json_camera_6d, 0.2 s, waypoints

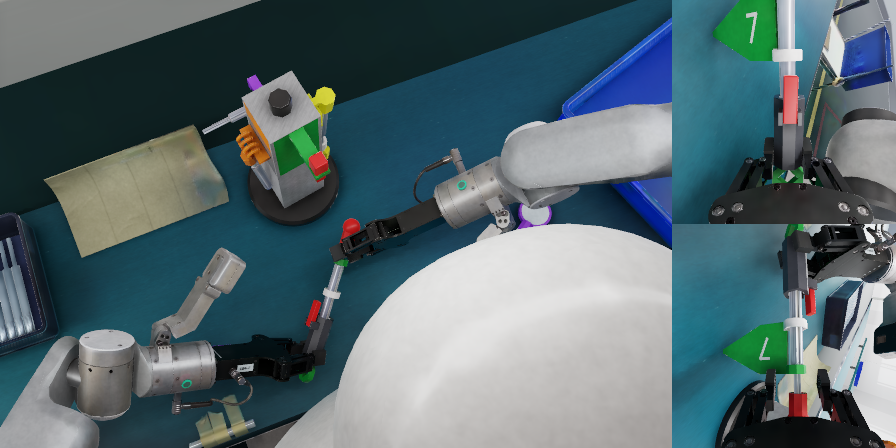R 19 34 958, -83 40 39, -45 -7 -89, 37. L -34 164 970, 86 -1 50, 49 25 -84, 24. Camera 1034, 0 -27 -96
{"right": {"position": [0.019, 0.034, 0.958], "rotation": [0.326, 0.914, -0.242, -0.452, -0.075, -0.889], "gripper": 0.037}, "left": {"position": [-0.034, 0.164, 0.970], "rotation": [0.118, -0.968, -0.220, 0.489, 0.249, -0.836], "gripper": 0.024}}

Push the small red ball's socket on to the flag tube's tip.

{"right": {"position": [0.040, 0.024, 0.948], "rotation": [0.322, 0.916, -0.241, -0.450, -0.076, -0.890], "gripper": 0.039}, "left": {"position": [-0.034, 0.165, 0.971], "rotation": [0.116, -0.970, -0.215, 0.488, 0.244, -0.838], "gripper": 0.000}}
